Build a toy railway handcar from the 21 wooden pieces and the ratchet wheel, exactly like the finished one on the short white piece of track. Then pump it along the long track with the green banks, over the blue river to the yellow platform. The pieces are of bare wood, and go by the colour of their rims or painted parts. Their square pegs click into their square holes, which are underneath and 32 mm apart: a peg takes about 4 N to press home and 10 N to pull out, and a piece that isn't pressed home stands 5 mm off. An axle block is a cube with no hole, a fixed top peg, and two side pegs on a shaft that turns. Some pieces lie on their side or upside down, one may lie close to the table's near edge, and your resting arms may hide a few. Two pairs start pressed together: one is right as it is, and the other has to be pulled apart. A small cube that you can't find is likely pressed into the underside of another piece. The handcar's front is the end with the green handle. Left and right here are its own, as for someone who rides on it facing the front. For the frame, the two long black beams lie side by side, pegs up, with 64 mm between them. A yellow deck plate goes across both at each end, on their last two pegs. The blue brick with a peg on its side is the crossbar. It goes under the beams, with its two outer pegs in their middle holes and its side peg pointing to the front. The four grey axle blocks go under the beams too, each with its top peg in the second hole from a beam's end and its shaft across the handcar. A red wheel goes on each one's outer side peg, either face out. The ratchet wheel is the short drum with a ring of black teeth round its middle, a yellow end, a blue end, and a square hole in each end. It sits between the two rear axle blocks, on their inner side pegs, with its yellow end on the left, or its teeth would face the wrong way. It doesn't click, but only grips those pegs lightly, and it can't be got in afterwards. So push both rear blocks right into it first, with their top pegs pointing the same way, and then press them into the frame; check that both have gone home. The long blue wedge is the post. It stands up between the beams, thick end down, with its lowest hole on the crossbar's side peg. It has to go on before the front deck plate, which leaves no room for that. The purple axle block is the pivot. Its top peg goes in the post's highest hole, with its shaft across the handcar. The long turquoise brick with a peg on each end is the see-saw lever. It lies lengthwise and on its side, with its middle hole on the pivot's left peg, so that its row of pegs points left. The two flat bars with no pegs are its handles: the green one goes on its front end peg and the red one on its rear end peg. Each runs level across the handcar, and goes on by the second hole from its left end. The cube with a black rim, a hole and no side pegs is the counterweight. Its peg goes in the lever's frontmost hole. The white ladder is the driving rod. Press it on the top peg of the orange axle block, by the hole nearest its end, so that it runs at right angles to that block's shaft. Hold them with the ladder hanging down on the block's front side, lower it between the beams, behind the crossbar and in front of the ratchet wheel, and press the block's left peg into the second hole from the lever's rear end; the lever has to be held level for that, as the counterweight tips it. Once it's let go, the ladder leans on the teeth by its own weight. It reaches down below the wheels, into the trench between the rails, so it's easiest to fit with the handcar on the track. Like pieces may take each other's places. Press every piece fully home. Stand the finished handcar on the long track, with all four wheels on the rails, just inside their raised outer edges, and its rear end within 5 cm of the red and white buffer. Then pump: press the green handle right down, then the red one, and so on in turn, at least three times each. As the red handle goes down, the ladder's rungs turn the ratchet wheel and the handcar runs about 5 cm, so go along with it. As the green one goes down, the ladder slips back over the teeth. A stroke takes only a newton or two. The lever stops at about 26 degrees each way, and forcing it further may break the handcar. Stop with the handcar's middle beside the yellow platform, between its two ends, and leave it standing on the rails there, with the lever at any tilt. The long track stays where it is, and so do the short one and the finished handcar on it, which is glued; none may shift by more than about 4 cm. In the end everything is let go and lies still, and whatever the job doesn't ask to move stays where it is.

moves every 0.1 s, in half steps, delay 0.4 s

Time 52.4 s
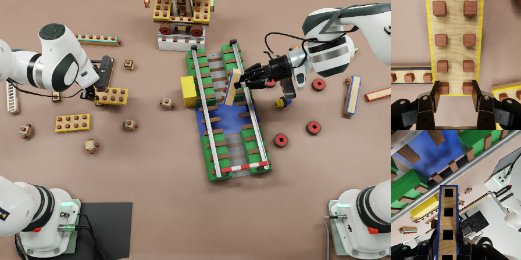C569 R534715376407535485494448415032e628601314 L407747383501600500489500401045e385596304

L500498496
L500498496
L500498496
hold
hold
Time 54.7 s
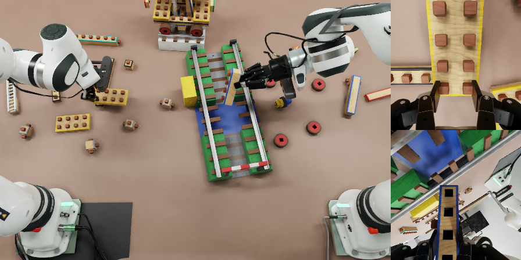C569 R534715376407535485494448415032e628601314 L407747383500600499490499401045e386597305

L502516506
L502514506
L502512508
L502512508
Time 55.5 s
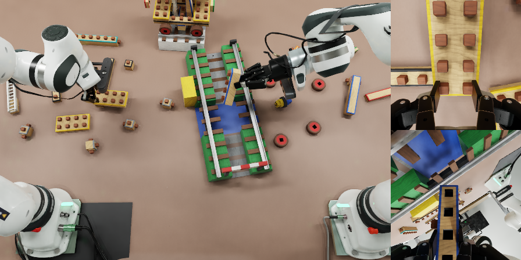C569 R534715376407535485494448415032e628601314 L407749382500600498490498401045e386597306

L500506500
L502504500
hold
L502496502
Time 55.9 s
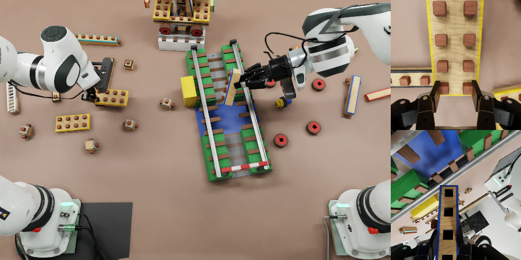C569 R534715376407535485494448415032e628601315 L407750383501600499489499401045e387597307

L502494502
L500496500
L500496500
L500496498
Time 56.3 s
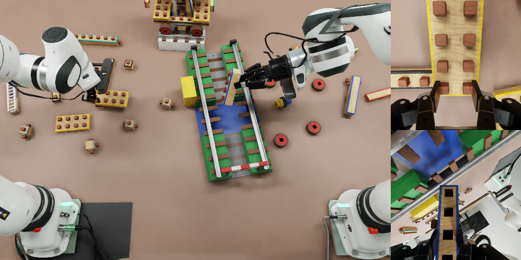C569 R534715376407535485494448415032e628601315 L407751383501600498489499401045e387598308

L500496498
L500500498
L502504498
L498514490496500502490
L496524482494500502490
L494530478492500502490
L494528478492500502490
L492534474492500504490
L492538470490500506490
L492538470490500506490
L492536470492500506490
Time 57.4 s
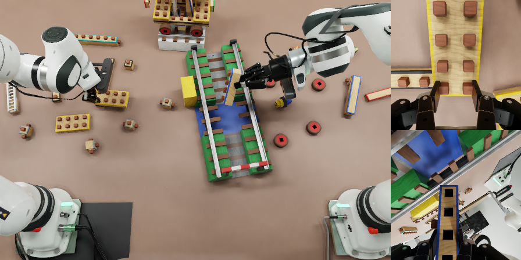C569 R534715376407535485494448415032e628601315 L407751383501600498489498401045e387598308

L492536470494500506490
L492534470494500506490
L492534470494500504490
L490534470494500504490
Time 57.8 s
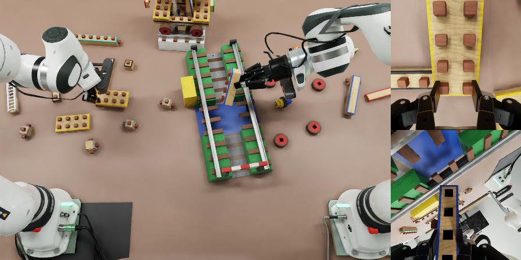C569 R534715376407535485494448415032e628601315 L407751383501600498489498401045e387598308

L490534470492500504490
L492534470492500504490
L492534470492500504490
L494526478494500504490
L496520484496500502490
L496520484
L496520484
L496520484
L496520484
L496520484
L496520484
L496520484
L496520484
L496520484
L496520484
L496520484
L496520484
L496520484
L498510490500500502490
L500500498502500502490
L496514486496500502490
L494524478492500504490
L492530474490500504490
L492534470490500508490
L490540464488500510490
L490536468492500510490
L490536466494500510490
L490536466496500508490
L488536466498500504490
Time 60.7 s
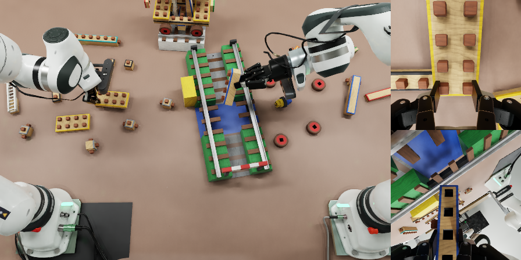C569 R534715376407535485494448415032e628601315 L407752382501600497489497401046e388598309

L488536466496500502490
L488536468494500500490
L488534468490500500490
L488534468488500500490
